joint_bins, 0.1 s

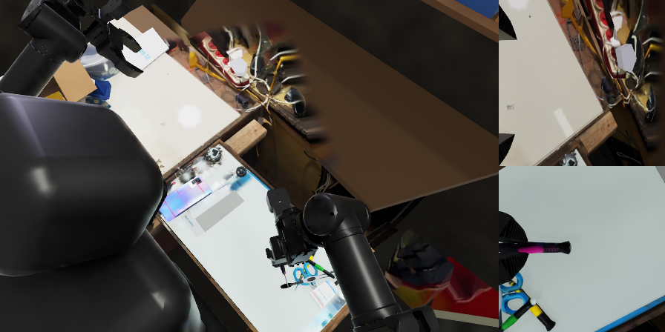R joints -58 -36 75 -104 -104 89 -38, 302 -127 77, -6 3 -100, 88 -46 -7, 9. L joints 17 49 39 -111 -7 55 -80, 368 545 230, 48 -26 -84, -49 -87 0, 94. Camera 96 -232 970, 33 36 -87, 74 -67 0

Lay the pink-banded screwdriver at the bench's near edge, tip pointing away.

104 134 162 109 172 112 177 0 128 128 128 128 128 128 128 255
